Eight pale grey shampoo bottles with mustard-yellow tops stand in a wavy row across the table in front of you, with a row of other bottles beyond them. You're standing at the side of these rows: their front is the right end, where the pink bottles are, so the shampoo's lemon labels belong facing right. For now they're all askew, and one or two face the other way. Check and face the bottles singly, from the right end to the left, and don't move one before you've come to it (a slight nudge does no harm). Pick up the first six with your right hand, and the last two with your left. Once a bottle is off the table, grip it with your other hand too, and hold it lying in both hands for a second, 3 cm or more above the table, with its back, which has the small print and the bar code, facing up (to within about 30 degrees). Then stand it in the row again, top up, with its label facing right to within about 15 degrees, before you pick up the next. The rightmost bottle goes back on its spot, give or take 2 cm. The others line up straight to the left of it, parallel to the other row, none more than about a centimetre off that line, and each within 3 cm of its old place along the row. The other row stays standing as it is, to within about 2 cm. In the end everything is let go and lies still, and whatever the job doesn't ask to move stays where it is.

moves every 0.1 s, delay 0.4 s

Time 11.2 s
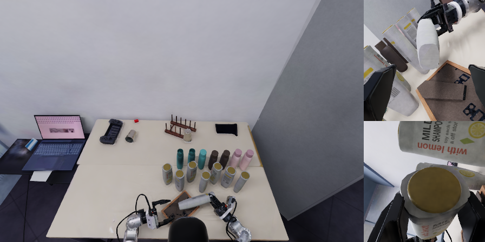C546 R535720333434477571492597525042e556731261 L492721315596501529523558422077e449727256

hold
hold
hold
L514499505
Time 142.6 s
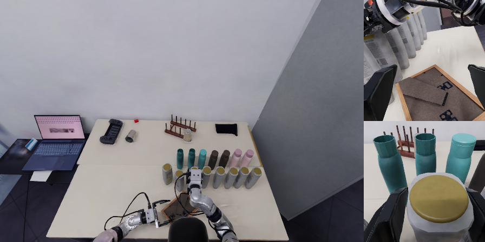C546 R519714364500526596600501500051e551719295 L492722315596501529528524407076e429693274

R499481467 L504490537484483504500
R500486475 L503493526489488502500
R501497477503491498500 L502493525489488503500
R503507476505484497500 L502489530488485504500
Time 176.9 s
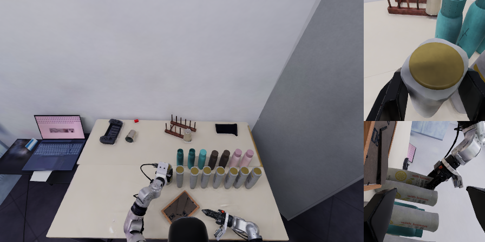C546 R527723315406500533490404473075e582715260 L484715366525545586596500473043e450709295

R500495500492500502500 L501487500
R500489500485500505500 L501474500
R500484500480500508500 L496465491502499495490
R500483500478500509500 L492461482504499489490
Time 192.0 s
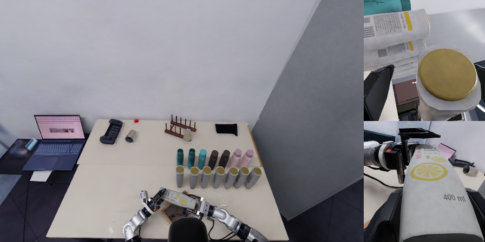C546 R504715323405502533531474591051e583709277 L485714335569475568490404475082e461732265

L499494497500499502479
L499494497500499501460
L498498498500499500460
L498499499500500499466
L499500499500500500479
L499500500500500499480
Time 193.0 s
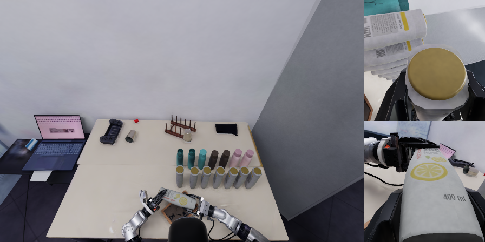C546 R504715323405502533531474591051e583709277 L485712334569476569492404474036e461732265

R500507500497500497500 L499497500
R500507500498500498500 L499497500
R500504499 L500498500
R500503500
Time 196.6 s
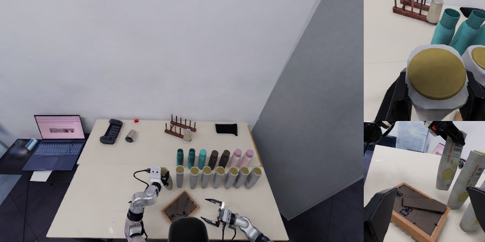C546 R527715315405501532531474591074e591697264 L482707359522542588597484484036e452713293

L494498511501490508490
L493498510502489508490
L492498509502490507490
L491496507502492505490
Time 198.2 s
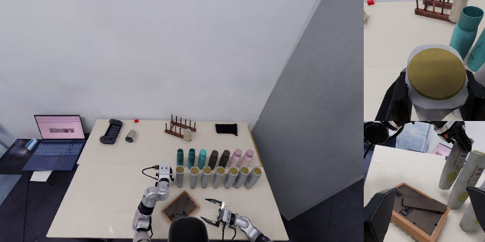C546 R527715315405501532531474591074e591697264 L482709364500544590600501499036e458711298

L500506501
L500513501501500499490
L500516501
L501513500
L501507500
L501506499
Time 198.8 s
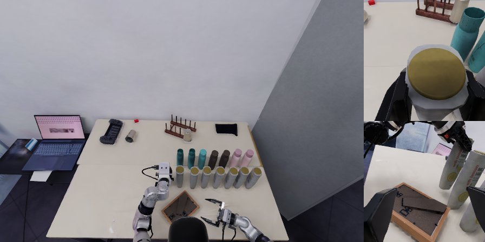C546 R527715315405501533531474591074e591697264 L481710364500544590600500500036e458712297

L500505499500500500517
L500503499500500500517
L501503499500500500513
L500506499
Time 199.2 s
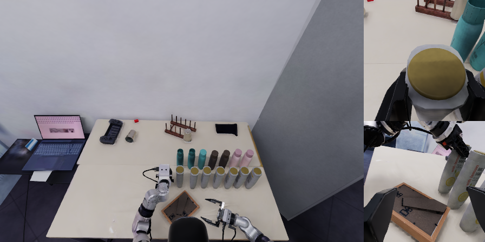C546 R527715315405501533531474591074e591697264 L482714364500543590600500500036e458714296

L501506498
L501507498
L501506498
L501500491
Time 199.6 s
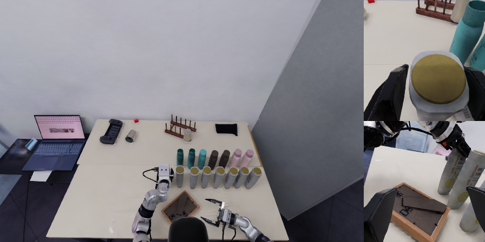C546 R527715315405501533531474591074e591697264 L481713365499542591600499501052e458714295

L500494484
L501486472
L500481465
L501491472499504499500
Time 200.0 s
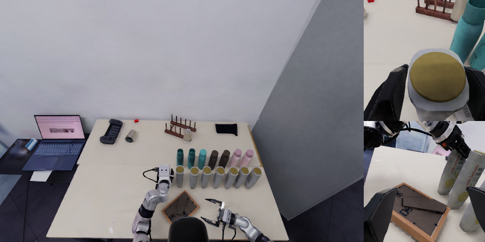C546 R527715315405501533531474591074e591697264 L481714364498542591600500502052e458714295

L501504483498507498500
L499510491497507498500e482501490
L500508494498507498500e481498492
L502504495498507498500
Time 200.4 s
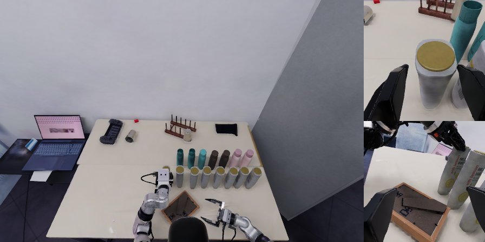C546 R527715315405501533531474591074e591697264 L481708354500542591600500501052e457715294

L504502495499506498500
L501496496501505498500
L498493496503504498500
L498488494505503499500
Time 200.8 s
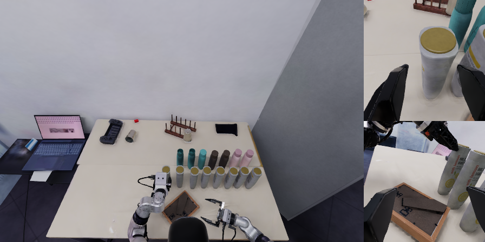C546 R527715315405501533531474591074e591697264 L480711352506544590600499493052e453716291

L498486493507502499500
L498484487511502500500e488502488
L497484483514501501500e487506483
L497488488511500501500
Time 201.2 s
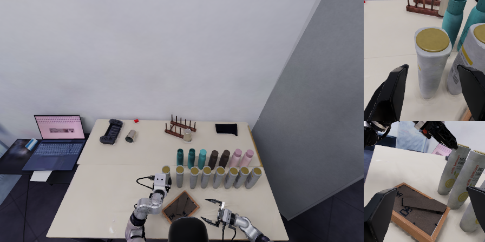C546 R527715315405501533531474591074e591697264 L480708350511540591599498489052e450715289

L499492496506500500500
L497498501
L497501501
L497501501
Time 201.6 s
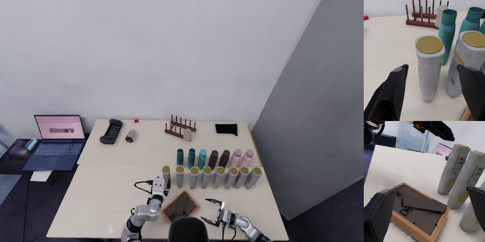C546 R527715315405501533531474591074e591697264 L481703345514528595599501485052e448716286

L497502501
L498502500
L498501500
hold
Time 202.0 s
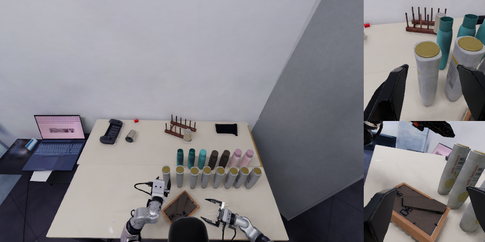C546 R527715315405501533531474591074e591697264 L481702345514526596599501485052e447717286

hold
hold
hold
hold
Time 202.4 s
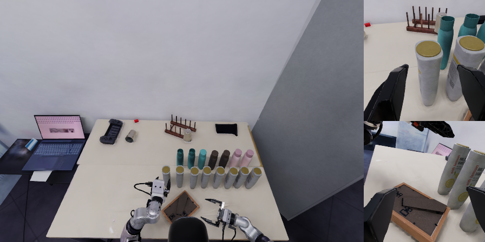C546 R527715315405501533531474591074e591697264 L480702345513526596599501486052e447717285

hold
hold
hold
hold
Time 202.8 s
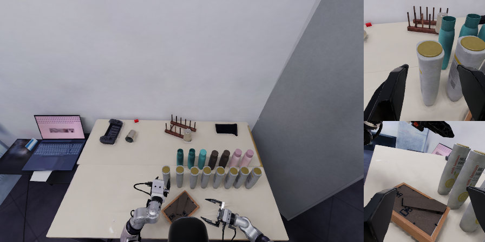C546 R527715315405501533531474591074e591697264 L480702346513526596599501486052e447717285

hold
hold
hold
hold
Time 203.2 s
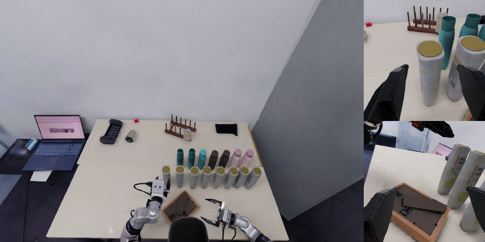C546 R527715315405501533531474591074e591697264 L480702345513526596599501486052e447717285

hold
hold
hold
hold
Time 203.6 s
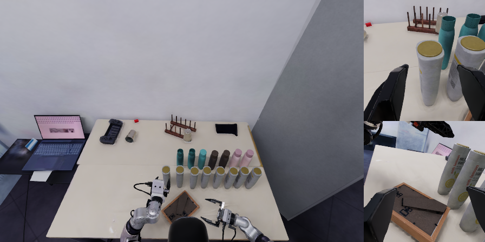C546 R527715315405501533531474591074e591697264 L480702345513526596599501486052e447717285

done
